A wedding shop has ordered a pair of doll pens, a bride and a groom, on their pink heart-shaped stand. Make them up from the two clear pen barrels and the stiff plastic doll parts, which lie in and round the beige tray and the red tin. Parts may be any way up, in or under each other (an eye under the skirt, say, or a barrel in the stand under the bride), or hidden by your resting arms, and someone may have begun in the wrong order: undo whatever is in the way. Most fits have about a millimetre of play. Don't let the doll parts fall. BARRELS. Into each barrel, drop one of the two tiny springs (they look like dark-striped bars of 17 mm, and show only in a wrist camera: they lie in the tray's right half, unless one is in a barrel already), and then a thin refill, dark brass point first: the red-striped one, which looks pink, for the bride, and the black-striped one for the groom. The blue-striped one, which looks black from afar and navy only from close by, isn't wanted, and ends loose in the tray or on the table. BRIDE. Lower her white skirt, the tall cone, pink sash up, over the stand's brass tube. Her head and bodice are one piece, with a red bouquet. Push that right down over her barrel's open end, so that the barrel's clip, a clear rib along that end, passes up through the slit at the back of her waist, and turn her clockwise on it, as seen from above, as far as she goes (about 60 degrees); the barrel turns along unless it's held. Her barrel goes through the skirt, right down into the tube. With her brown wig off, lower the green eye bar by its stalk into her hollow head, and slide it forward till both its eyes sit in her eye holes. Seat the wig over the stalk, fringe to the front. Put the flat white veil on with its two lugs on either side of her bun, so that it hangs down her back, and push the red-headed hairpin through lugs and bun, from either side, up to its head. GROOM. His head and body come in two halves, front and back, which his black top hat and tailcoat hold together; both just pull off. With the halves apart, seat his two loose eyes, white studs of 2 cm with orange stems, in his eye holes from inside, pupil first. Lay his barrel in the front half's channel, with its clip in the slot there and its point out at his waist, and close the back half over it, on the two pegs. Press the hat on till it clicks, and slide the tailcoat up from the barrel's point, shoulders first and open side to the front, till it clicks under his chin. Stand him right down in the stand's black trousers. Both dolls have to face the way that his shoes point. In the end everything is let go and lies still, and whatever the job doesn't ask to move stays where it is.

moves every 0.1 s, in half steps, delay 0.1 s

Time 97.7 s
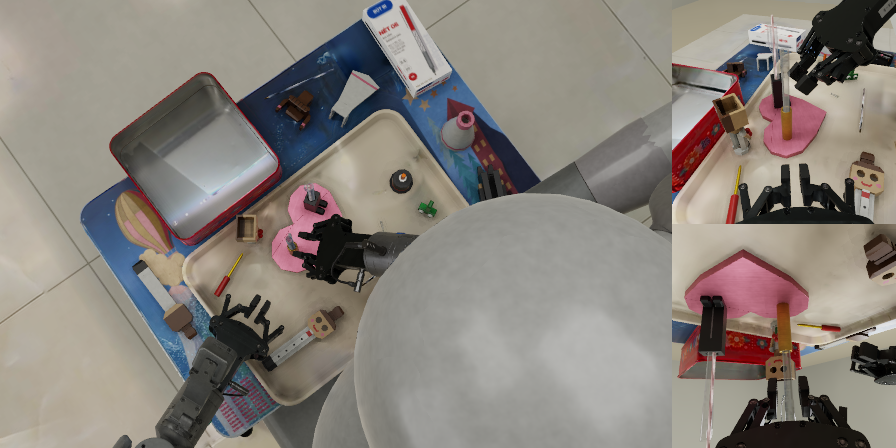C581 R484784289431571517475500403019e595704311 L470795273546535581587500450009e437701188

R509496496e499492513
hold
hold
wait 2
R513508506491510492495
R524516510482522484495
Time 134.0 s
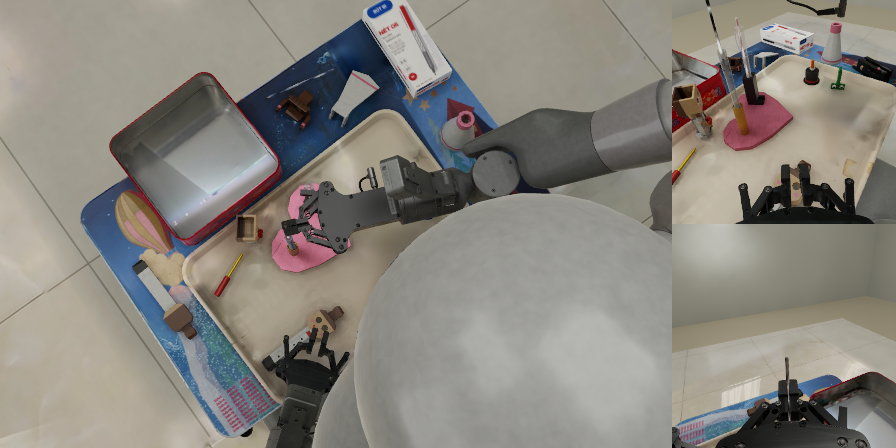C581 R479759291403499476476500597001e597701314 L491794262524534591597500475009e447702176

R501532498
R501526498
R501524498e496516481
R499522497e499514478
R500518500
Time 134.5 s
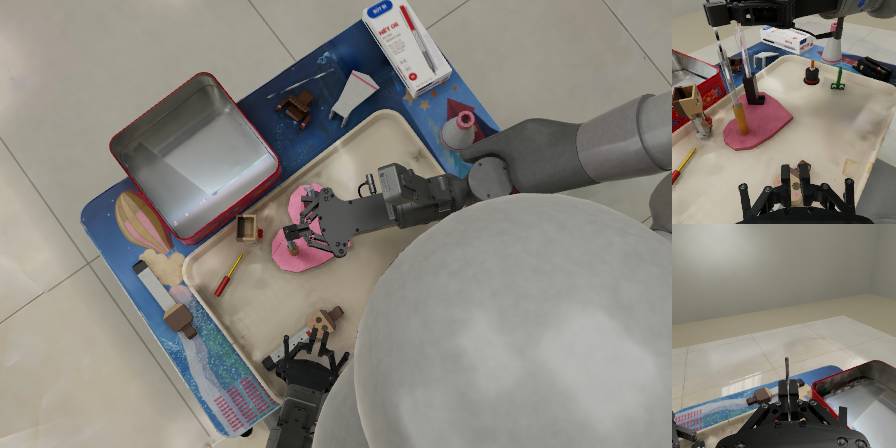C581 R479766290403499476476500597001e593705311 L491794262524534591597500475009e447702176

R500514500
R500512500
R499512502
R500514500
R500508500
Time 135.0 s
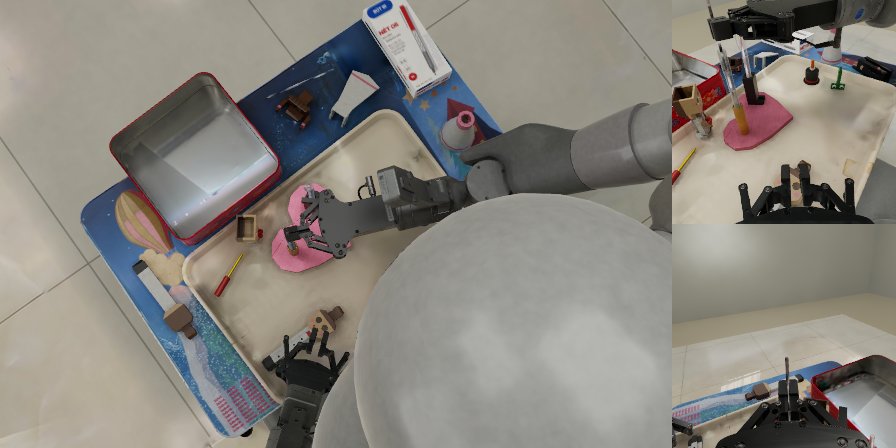C581 R479769290403499476476500597001e591707309 L491794262524534591597500475009e447702176

Re505504492
Re505504492
hold
hold
hold
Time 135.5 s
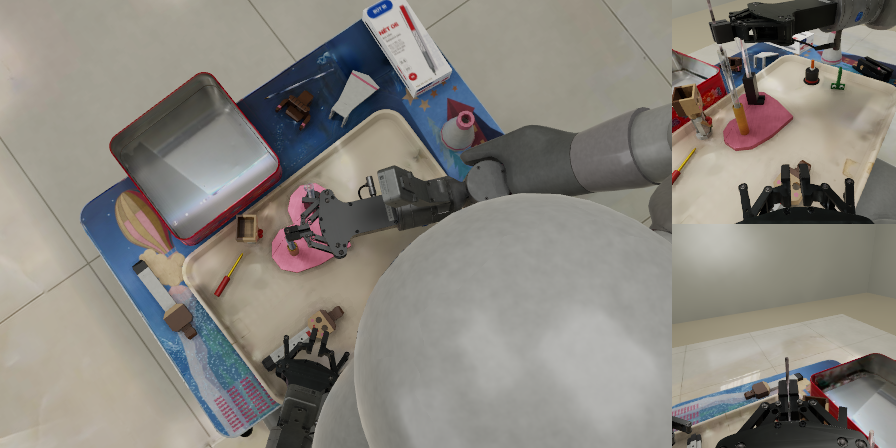C581 R479770291403499477477500597001e591707308 L491794262524534591597500475009e447702176

hold
R501500498
R500498500500500500509
R500498500500500500509
R501500503500500500507
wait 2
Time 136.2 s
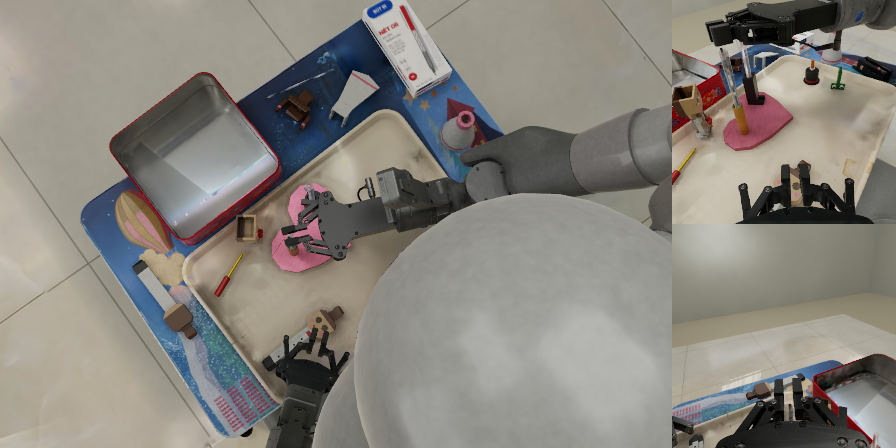C581 R479770290403499476476500597008e592707308 L491794262524534591597500475009e447702176

hold
hold
R511486505
R522474507
R526472507
R527472503
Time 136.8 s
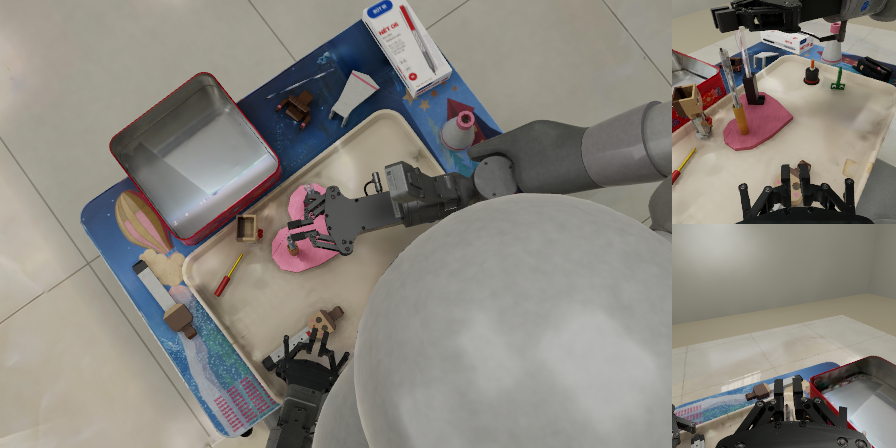C581 R481766291403499476476500597008e595705309 L491794262524534591597500475009e447702176

R516484501e528490496
R506496499e515498491
R500500496
R499500494
R500500496
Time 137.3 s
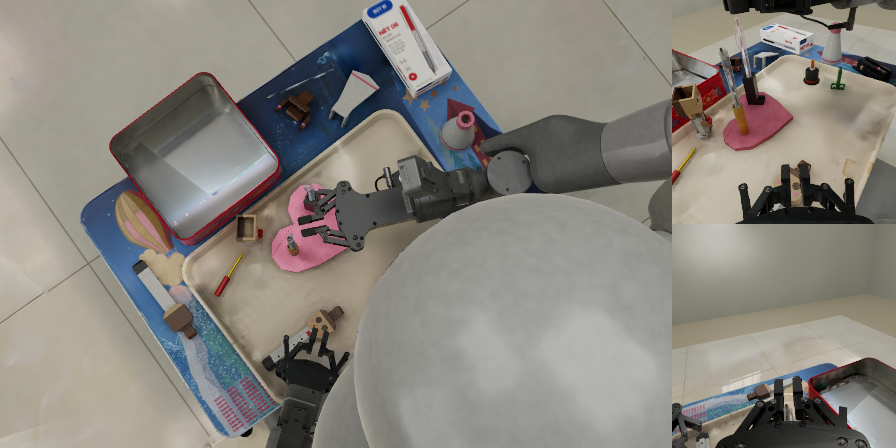C581 R484763292403499477477500597008e600703309 L491794262524534591597500475009e447702176

R500500496
hold
hold
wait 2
R506502471506496487539 L493480512495502485500
R516502441513494475539 L487462525489506469500
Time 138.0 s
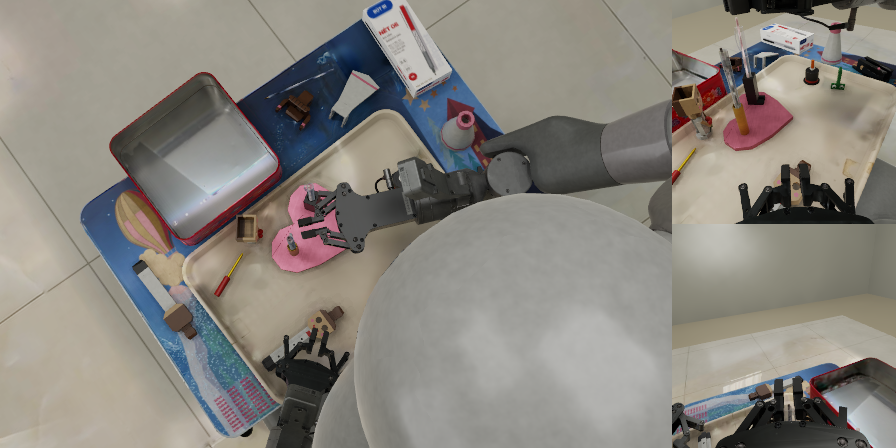C581 R484764290403502476476500597014e600702309 L491793262525535590597498475009e446702176

R517496458508496484528 L486468522494506480500
R517496454505494484509 L488466523496506481500
R520504442512490477500 L489460526489506469500
R514498455507492485500 L486468522496504481500
R512508465506492483500 L489468521496504481500
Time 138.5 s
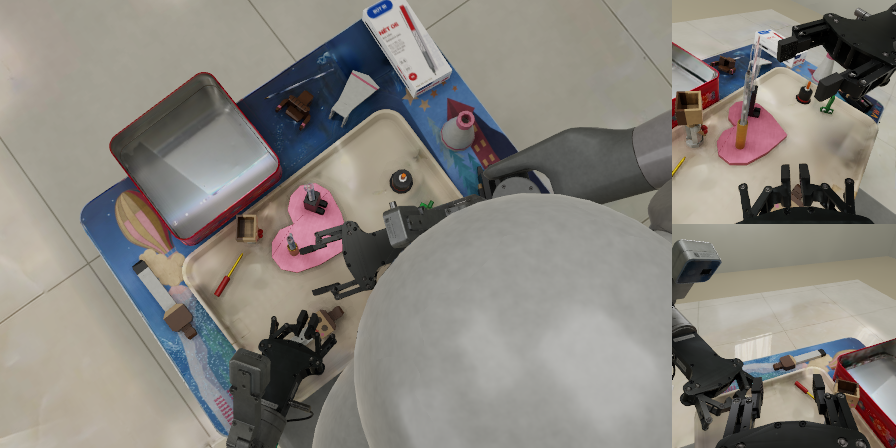C581 R488765277407522471469495595047e608697311 L487785268536535586592473472009e437695177

R515526457511490474500 L487460528490506468500
R513538461513486475500 L478448536489508465500
R508550472511484474500 L477446537490506468500
R503562483511484474500e480518497 L477448537490506468500
R500564486510484476500e473524495 L478450536490506468500
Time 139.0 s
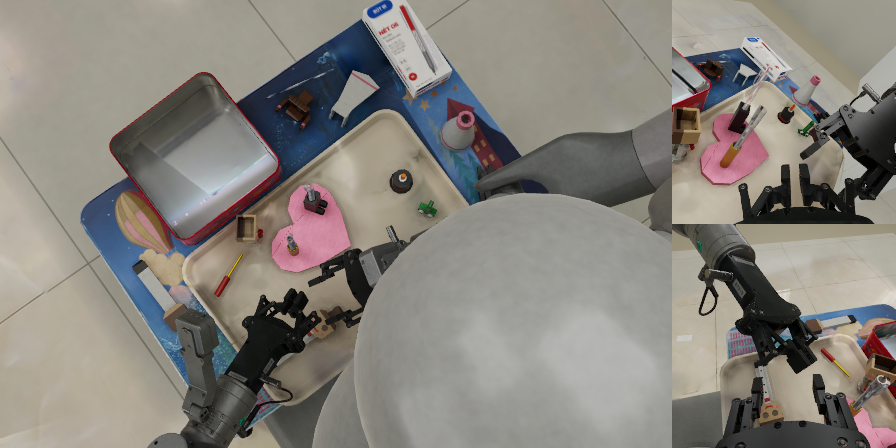C581 R492775269419546464457494590047e607696312 L484774275550531580578444473009e431690179

R499542494505492484500 L482466524496504481500
R499542494507490485500 L485466524496506481500
R504562490509486478500 L483460527488508471500
R500542493507490485500 L480470525492504483500e495498504
R499542494507490485500 L481468523493504484500e497500505
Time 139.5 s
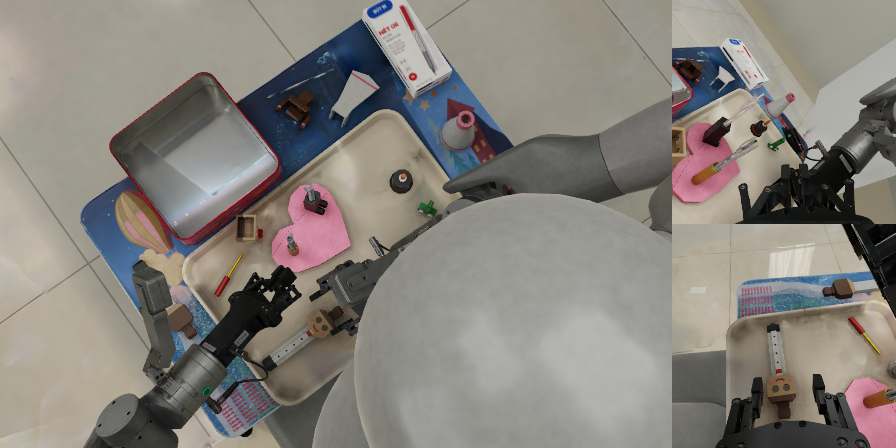C581 R492789266432562460447497585047e600701312 L480765281561525575561425476009e428688182

R505564492509486478500 L487458525488506471500
R500542493507490485500 L485468524493504481500
R497512498503496495500 L483468527493506481500
L482458529486508470500
L473448540484508469500
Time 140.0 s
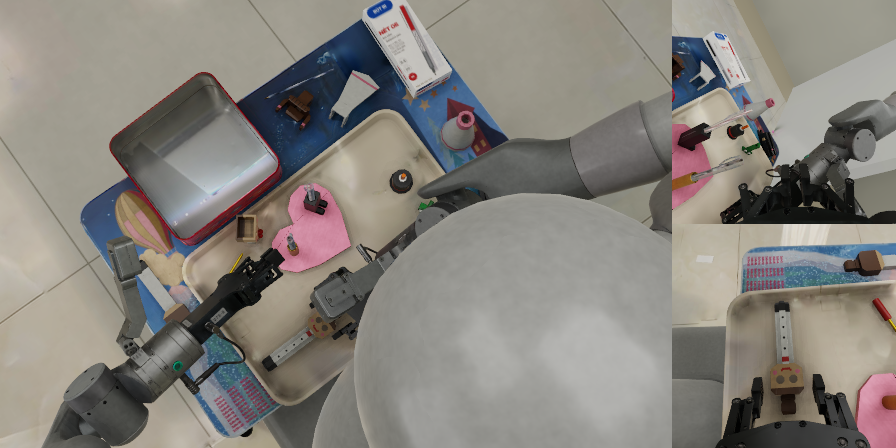C581 R493798265443571459441499581047e594704312 L478756286570519569542411482009e426688185

L474448538484510469500
L477450537488508471500
L481460531492506476500
L485468524493504481500
L489482517495502490500
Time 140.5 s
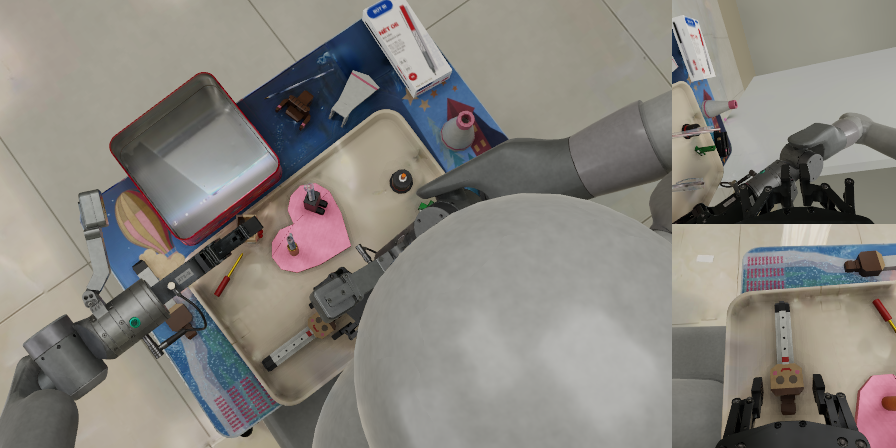C581 R493798265443571459441499581047e594704312 L473745293579508561516402493009e424689193

L492484514496502491500
L492482514496502488500
L492482514496502491500
L494484510497502493500
L495486508497502493500
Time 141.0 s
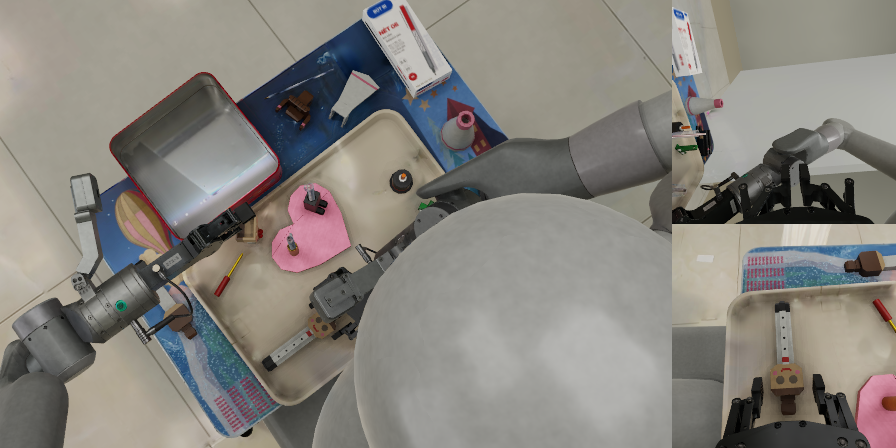C581 R493798265443571459441499581047e594704312 L471741296580504559507400497009e424690196

L495488508498502492500
L494488510498502492500
L495490508497502493500
L496492507
L498496503
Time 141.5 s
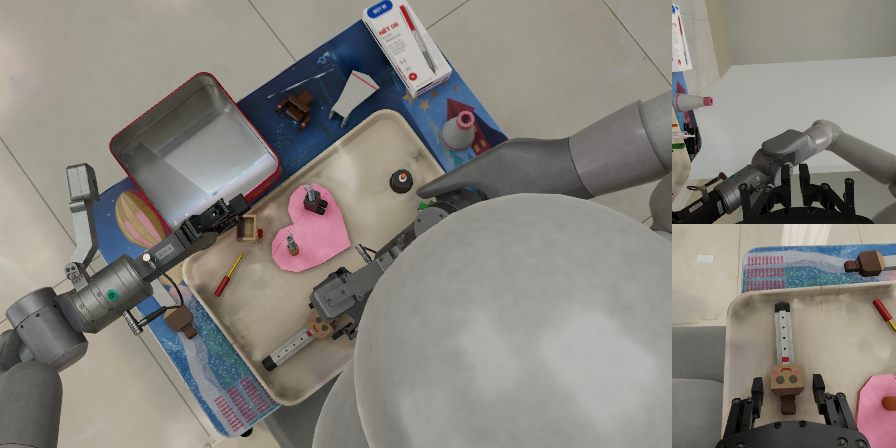C581 R493798265443571459441499581047e594704312 L470739298582501558501400500009e423690199

L499496502
L498498499
hold
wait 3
R495518497
R493530493
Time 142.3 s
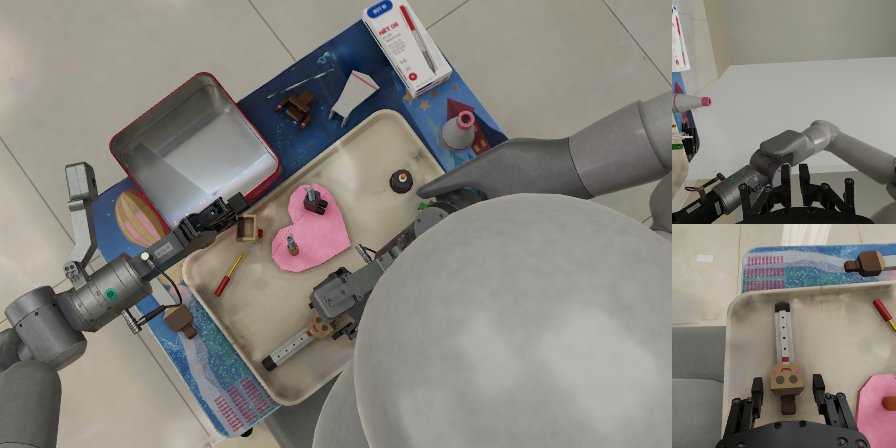C581 R493798265443571459441499581047e593704312 L470738298582500558501400500009e423690199

R492530490500498500500
R494524491
R494518494
R496514495
R497514493
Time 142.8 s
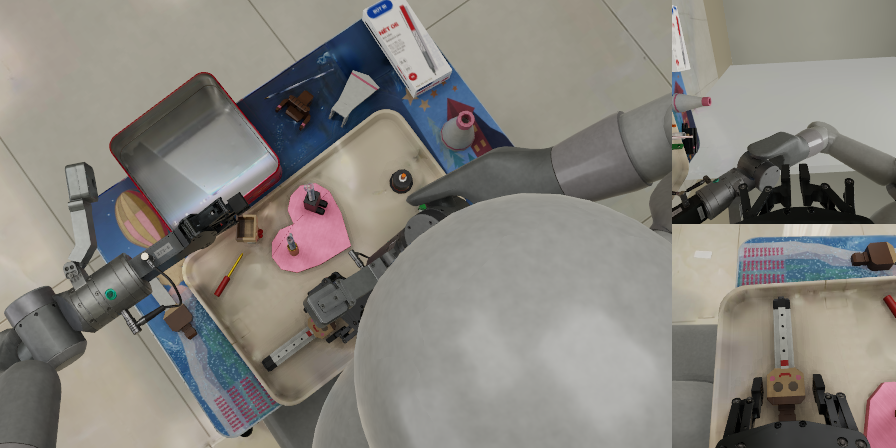C581 R491805264443572459440499580047e589707310 L470738298582500558501400500009e423690199

R497514493
R497514493
R498510496
R498508496
R499504497497500501495
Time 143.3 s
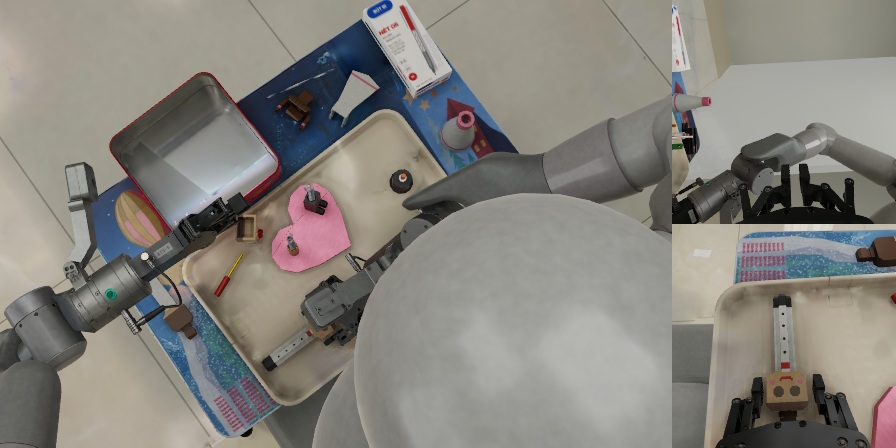C581 R490808263444572459440499580047e587708308 L470738298582500558501400500009e423690199

R502502497497500501495
R501500498500500500490
R499500497500500500490
R499500497500500500490
R500500500500500500490
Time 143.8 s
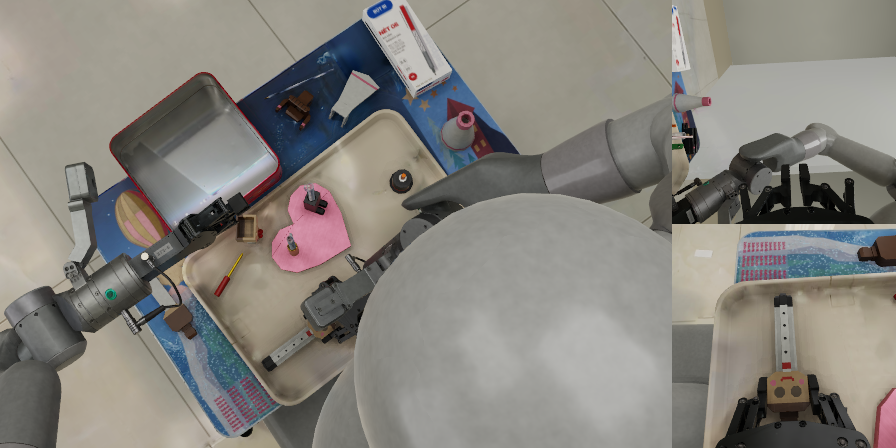C581 R490808263444571458440499580036e586708308 L470738298582500558501400500009e423690199

R500500500500500500490
R500500500500500500495
R500500500500500500495
R500500500500500500495
R500470500500500500505 L523500517500500500526
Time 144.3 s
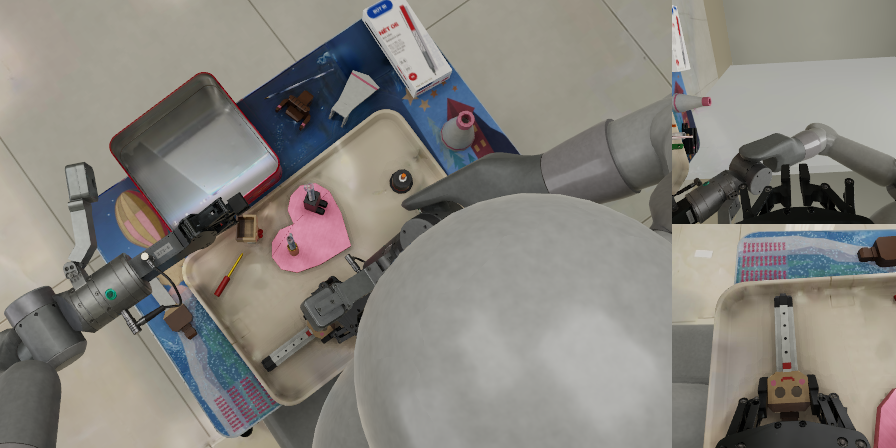C581 R490808263444571458440499580036e587708309 L470738298582500558501400500009e423690199

R500440500 L544500532498500499526
R498446503 L542496527501502498516
R497446505 L520496510
R500436504 L505500503
R497424505
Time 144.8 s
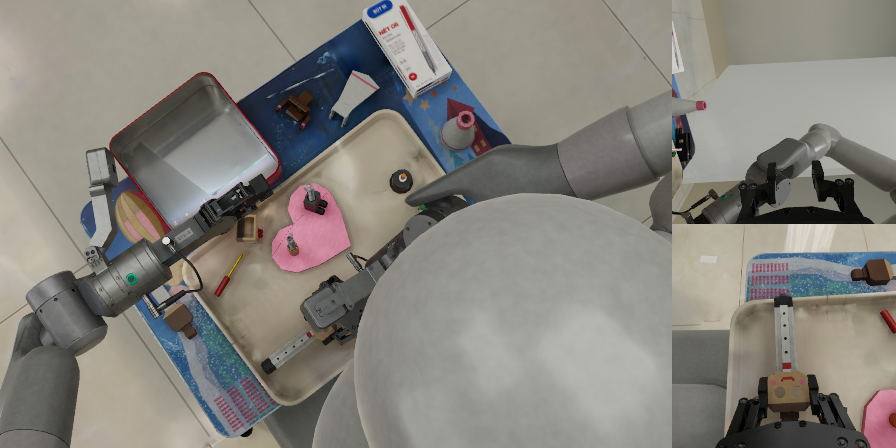C581 R490796262444572458439499580036e591705312 L476738302582500557500400500034e424692201

R498448503
R498448503
R500436504
R495424504e525484506
R496450502e519492500
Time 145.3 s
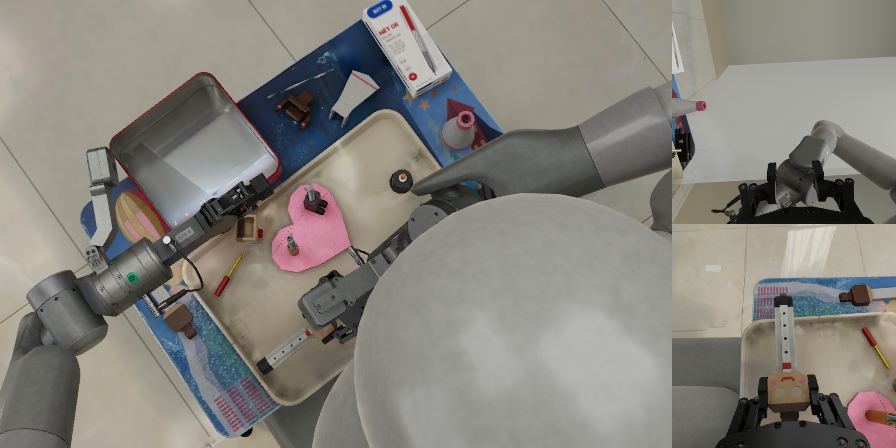C581 R490780262444572458439499580036e596700316 L476738303582500557500400500034e425692201

R499450502
R503438502
R498424503
R498448503
R498448503
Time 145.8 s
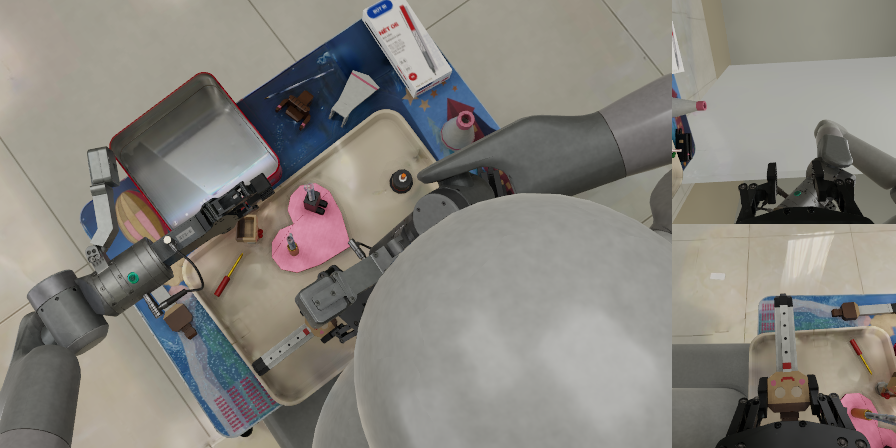C581 R490766262444571458440499580036e600696317 L476738303582500557500400500034e425692201

R500436504
R495424504
R496450502
R497450508503498507500
R500436514505498508500
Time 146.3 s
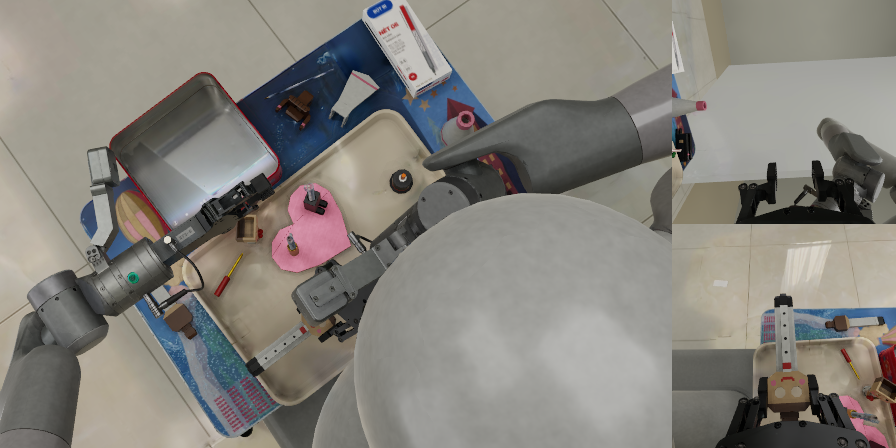C581 R490751262443571458439499579036e602693319 L476738303582500557500400500034e425692201

R498426518505496510500
R495450527512490519500e526472507
R494474539517488529500e536466503
R500492545517488529500
R502504546518486528500
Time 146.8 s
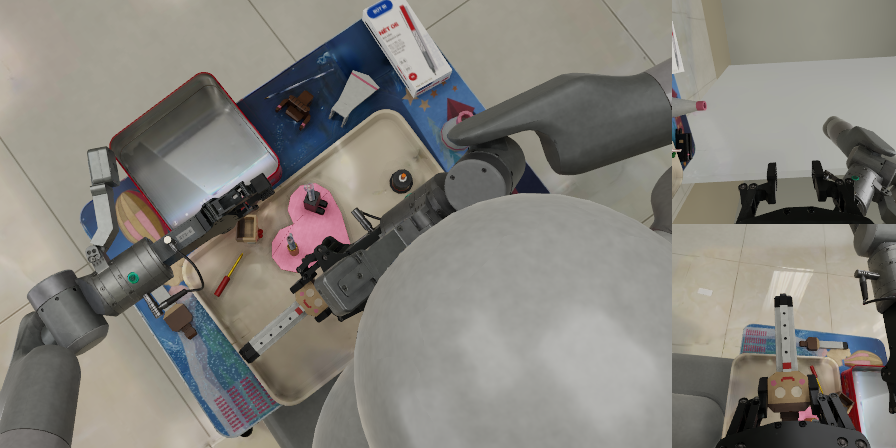C581 R488739268434563460435480573036e607686322 L476738303582500557500400500034e425692201

R502506546520486529500
R502504546520486529500
R500504545518486528500
R499504547518488528500
R499504547519488531500
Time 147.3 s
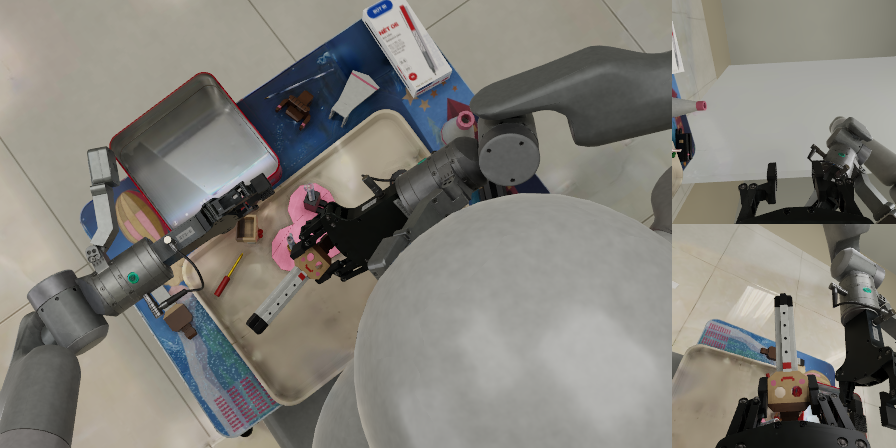C581 R488738279423550459436450558036e613679322 L476738303582500557500400500034e425692201

R500504545519488531500
R502506546520490529500
R499504547522492528500
R499504547522496528500
R497500546521498530500
